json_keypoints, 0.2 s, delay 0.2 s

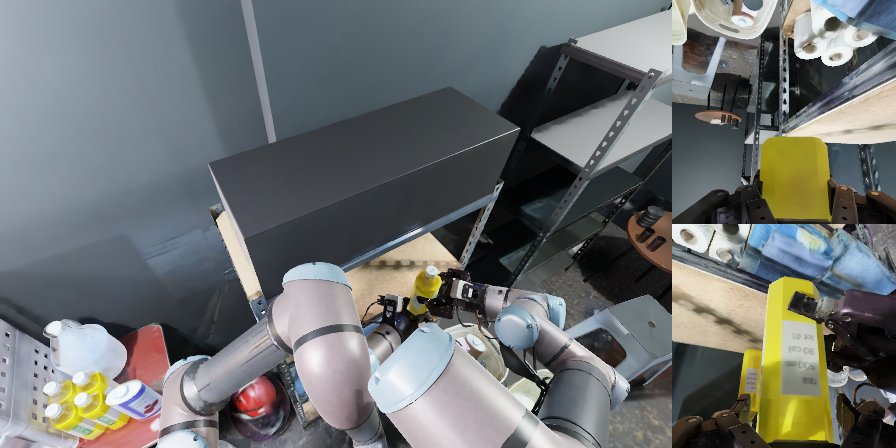R 405 -238 174, 50 74 -45, -83 56 0, 82. L 404 -242 82, 70 -65 -31, 68 73 0, 54. Camera -80 -4 989, 66 1 -75, -1 -100 -2
{"right": {"points": [344.6, -326.2, 227.9, 447.3, -266.5, 174.1, 362.9, -209.0, 173.8]}, "left": {"points": [320.1, -164.8, 119.4, 429.0, -215.3, 82.0, 378.3, -269.7, 81.8]}}

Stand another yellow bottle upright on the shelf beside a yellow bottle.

{"right": {"points": [340.2, -325.7, 215.0, 446.7, -268.7, 165.8, 364.9, -207.4, 165.9]}, "left": {"points": [320.1, -164.8, 119.4, 415.5, -229.7, 82.0, 391.8, -255.2, 81.9]}}
